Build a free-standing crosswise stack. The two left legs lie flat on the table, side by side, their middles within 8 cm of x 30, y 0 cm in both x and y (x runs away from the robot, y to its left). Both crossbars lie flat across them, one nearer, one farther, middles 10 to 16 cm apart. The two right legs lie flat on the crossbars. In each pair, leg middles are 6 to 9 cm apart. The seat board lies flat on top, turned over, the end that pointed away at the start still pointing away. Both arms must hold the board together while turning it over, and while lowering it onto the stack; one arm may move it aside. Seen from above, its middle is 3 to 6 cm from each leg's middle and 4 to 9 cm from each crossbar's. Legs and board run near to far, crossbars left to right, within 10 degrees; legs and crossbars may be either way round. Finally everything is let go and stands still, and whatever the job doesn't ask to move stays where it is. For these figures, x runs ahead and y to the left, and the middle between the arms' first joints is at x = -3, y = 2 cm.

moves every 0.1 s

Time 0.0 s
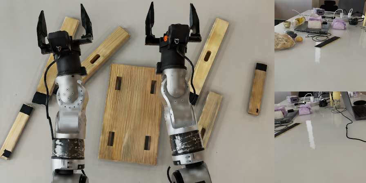C573 R518689355499492600599511502078e529696264 L461688352485487598599489513078e466698260

R502500499498495494460 L498500500499504507478
R505499499495490488460 L495499500499508514478
R508498498491483478465 L493499500497513525488
R508498497489479472484 L494500501497518532500
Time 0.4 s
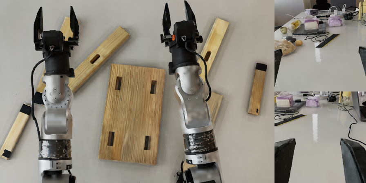C573 R520688355487496599599498512035e534697264 L458688352495487599600504506056e461698259

R508500496487476468494 L493501501496520536500
R507501496486475468500 L493504500495520537500
R508500496486475468500 L494503499496520537500
R510502495486476468500 L492503498496520537500
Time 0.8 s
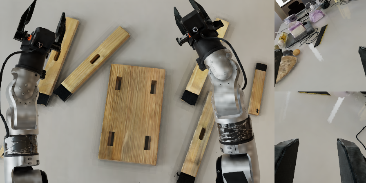C573 R523686354458523588578461548029e549687270 L454687352527500596582552477056e447691261

R512506494486476468500 L491507493496520536500
R512506493487476468500 L489511489496520536500
R509507490488476468500 L489515483497520536500
R508509487488476467500 L488517479497520537500
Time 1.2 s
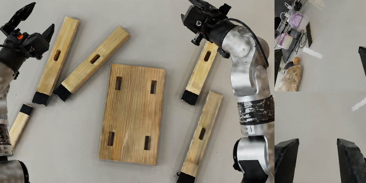C573 R525687351448553567539444574029e553674275 L451690348545522586543579457056e440681263

R502512481489475467500 L489522471498520537500
R499514476490474468500 L489525466499519537500
R486517467493473470500 L491528459500520536500
R476518460495471471500 L494529455501521537500
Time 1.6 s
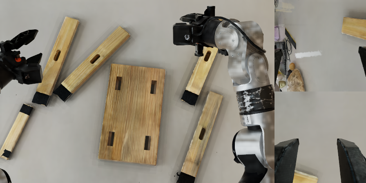C573 R521693341454578543489447584029e552667277 L448701335549549573492585449056e433678258

R462519453498471475500 L494526455502521536500
R457520451499473478500 L494523456503521536500
R459523447501473479500 L491518460503520535500
R463524445503472478500 L488515463503520536500
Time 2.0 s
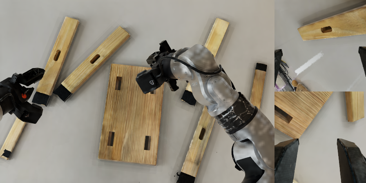C573 R506702321466590526444458571029e552672275 L446711318539570559442569456056e426677248

R477527442505471476500e505500498 L484508470503520536500
R488528442506471475500e506494499 L481504474503520536500
R504531443506472474500 L477499480502519536500
R511531445507472474500 L474496484502518536500
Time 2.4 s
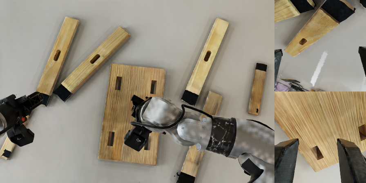C573 R502713301484596522414475544029e553672275 L442714309523583551412540474056e423673243

R518524457509476477500 L475493489502515531500
R516520464508479481500e500495501 L477492492502513527500
R513514476506486487500e497491504 L481493496502509520500
R510510484505491490500 L484493498502506515500
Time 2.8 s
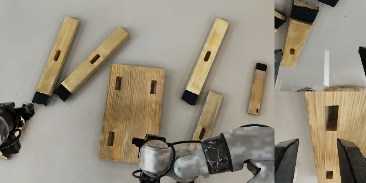C573 R510722284503596528401499513029e554671275 L436713304502588548400506494056e422669242

R505505494503497496500 L489493500502502508500
R500500502503500499500 L492493502502499504500
R499496506503502501500 L494493504503498501500
R498496507503503502500 L494494504503497500500
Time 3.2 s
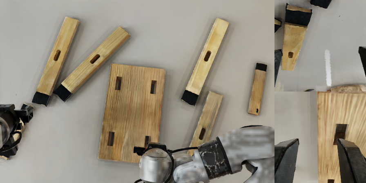C573 R511724282506596529400503509029e553672275 L435713303499588547400501498056e422668242

R498496507503503502500 L494494504503497500500
R498496507503502502500 L493493504503497500500
R498496506502502502500 L495494503502497500500
R498497505 L496497502
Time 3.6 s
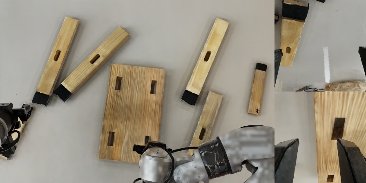C573 R510723283505595531401501511029e553672275 L434711304498587549400500496056e422668242

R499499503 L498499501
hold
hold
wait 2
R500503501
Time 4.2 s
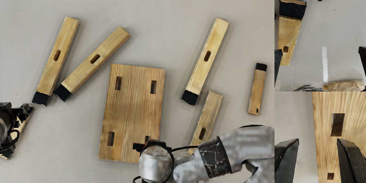C573 R510722284505595531401501512029e553672275 L433711304498587549400500495056e422668242

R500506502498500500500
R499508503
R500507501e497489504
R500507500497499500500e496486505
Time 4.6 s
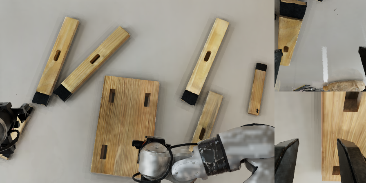C573 R509724286503595531401500511029e553671275 L433711304498587549400500495056e422668242

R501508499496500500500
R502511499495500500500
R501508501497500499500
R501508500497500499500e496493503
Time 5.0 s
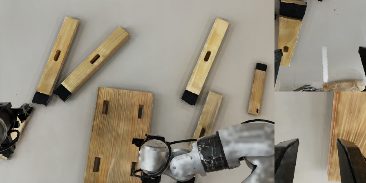C573 R509726287503596528401500511029e552669276 L433711304498587549400500495056e422668242

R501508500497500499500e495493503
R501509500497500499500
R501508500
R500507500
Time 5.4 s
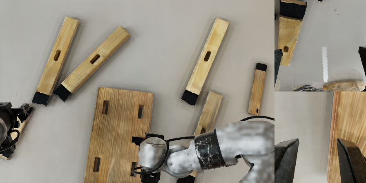C573 R509729287503596527401500511029e551668277 L433711304498587549400500495056e422668242

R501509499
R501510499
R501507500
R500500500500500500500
